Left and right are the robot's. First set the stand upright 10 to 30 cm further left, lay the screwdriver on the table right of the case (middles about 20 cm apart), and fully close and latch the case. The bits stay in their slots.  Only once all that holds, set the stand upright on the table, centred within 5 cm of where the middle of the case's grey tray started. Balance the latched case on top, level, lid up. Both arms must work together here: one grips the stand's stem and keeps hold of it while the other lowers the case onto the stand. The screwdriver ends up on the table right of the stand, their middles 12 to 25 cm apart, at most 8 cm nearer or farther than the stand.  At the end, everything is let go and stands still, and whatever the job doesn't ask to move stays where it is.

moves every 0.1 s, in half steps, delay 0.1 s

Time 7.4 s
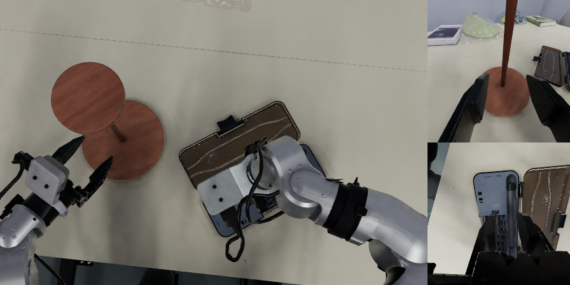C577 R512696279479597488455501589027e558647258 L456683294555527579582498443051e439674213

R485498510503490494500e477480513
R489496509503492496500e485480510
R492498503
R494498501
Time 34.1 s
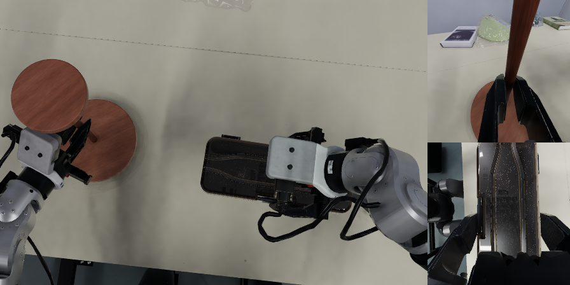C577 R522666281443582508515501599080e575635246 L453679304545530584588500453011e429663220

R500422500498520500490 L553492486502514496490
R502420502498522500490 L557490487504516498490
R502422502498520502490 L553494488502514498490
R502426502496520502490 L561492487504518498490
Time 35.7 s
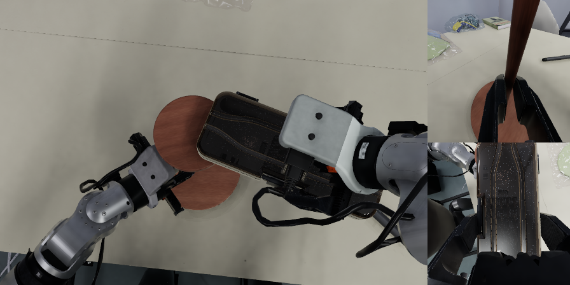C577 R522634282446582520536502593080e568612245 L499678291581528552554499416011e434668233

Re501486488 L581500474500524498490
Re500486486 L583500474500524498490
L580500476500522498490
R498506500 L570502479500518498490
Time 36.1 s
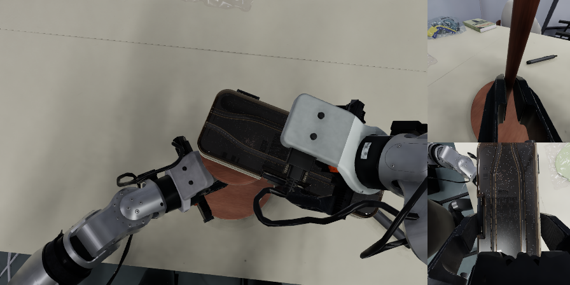C577 R522634282446582520536501593080e568611243 L513678287588528539541499409011e439671240

L553502486500512498490
L543502489500506498490
L537502491
L535500492
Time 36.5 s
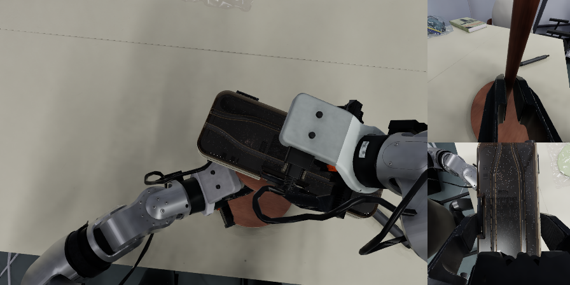C577 R522634282446582520537502593080e568611243 L521680284590529532535498406011e444673244

Re501488488 L530498494
Re501488488 L522500497
L518502498
R500504500 L516502498503502496490
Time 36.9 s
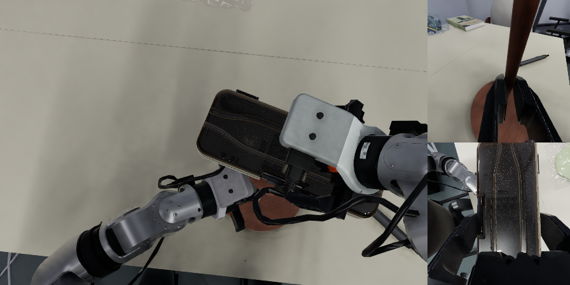C577 R522634282446582520536501593080e568609242 L525682283590530532535498406011e447674245

L516500496503502494490
L514502496503502494490
L512504497
L510502497
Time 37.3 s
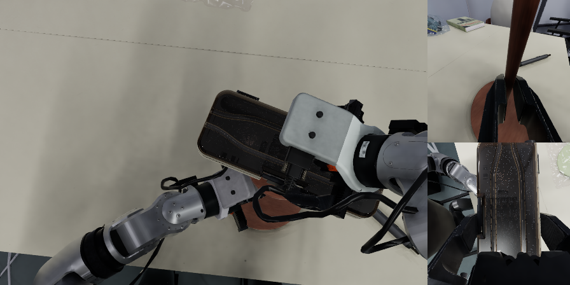C577 R522634282446582520537502593080e568609242 L526683283590528533534499406011e447675244

L508500497
L508500497
L508500497
L508500497
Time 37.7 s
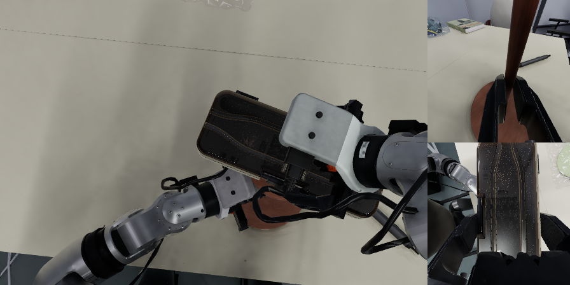C577 R522634282446582520537502593080e568609242 L526683283590527533534500406011e448675244

L505500495
L503502496
L503500496
L504502498
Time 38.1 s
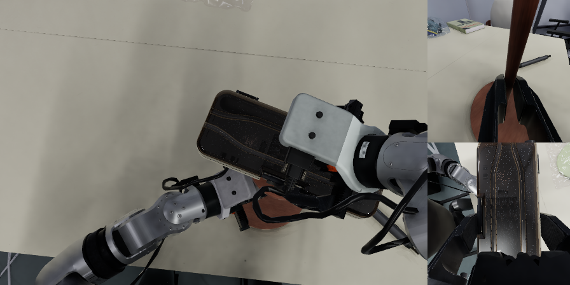C577 R522634282446582520537502593080e568609242 L527683283591527533534500406011e448675244

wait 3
R500504500
R500508500
R500516498
R500524496
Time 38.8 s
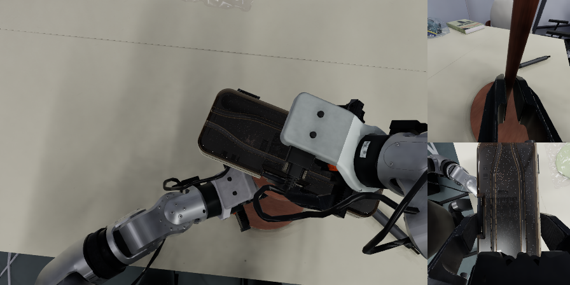C577 R522635283446582521538501593080e568609242 L527683283591527533534499406011e448675244

R498528496
R496526497
R496518497
R496514497
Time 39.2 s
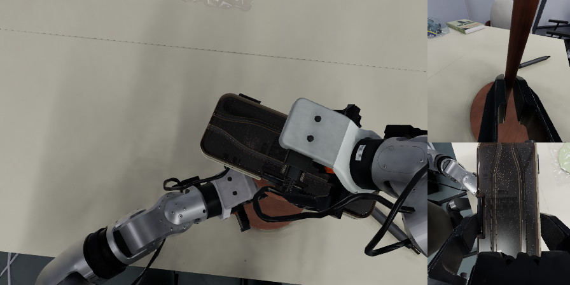C577 R523639283447582521538501593080e570612242 L527683283591527533534499406011e448675244

R496514498
R498514498e503498494
R498512496e503498492
R498516496
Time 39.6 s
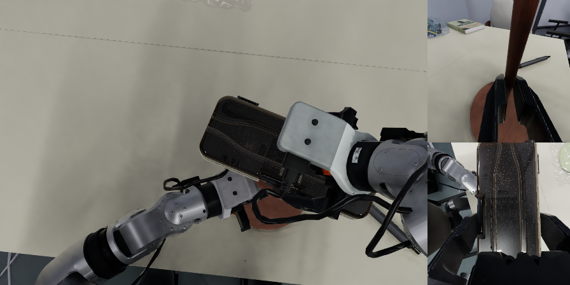C577 R523641283446582521538501593080e571612242 L527683283591527533534499406011e448675244

R496516497
R498510498
R500506498
R500506498
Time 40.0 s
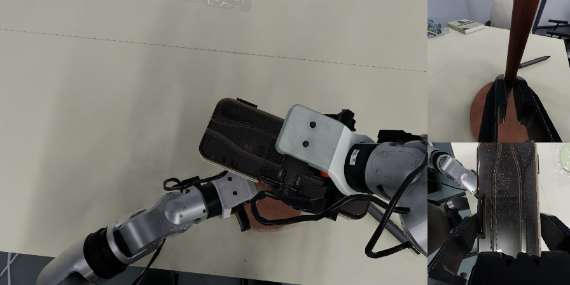C577 R522643283446582521537500593080e571612241 L527683283591527533534499406011e448675244

R500506498
R500506498
R500504498
R500504498
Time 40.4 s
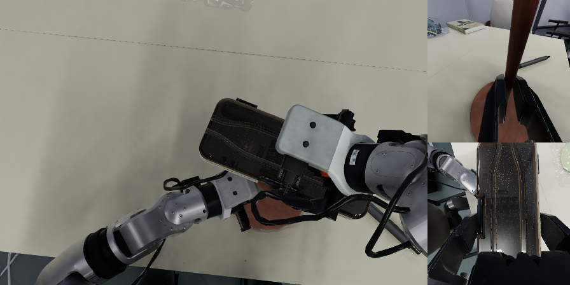C577 R522643283446581521537500593080e571612241 L527683283591527533534499406011e448675244

R500504498
R500504498
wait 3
R500502498500500498514
R500502498500500498505
hold
hold
